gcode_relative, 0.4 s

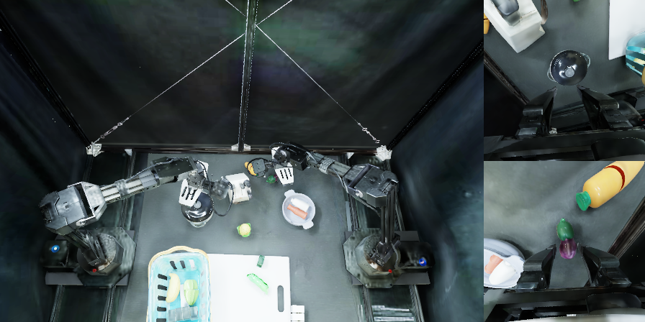R 312 -159 20, -1 -1 -100, 98 20 -2, 45. L 186 160 148, 0 0 -100, -96 30 0, 40. Camera -217 43 1210, 45 -4 -89, 0 -100 4

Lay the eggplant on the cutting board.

T1 G91 G1 X-0.1 Y-0.3 Z-0.4 A0.0 B0.0 C0.0 S23.5
T2 G91 G1 X0.0 Y0.0 Z0.0 A0.0 B0.0 C0.0 S41.1
